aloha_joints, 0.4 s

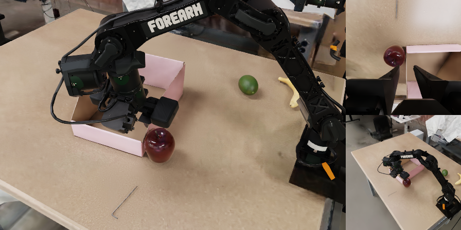R joints 32 130 108 -76 16 -62, 369 169 129, 3 -32 -95, 100 8 0, 31. Camera 39 628 610, 36 -68 -64, -87 -49 3
[0.553, 2.262, 1.877, -1.329, 0.279, -1.078, 0.38]

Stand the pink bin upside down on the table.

[0.486, 2.256, 1.874, -1.357, 0.393, -1.173, 0.39]
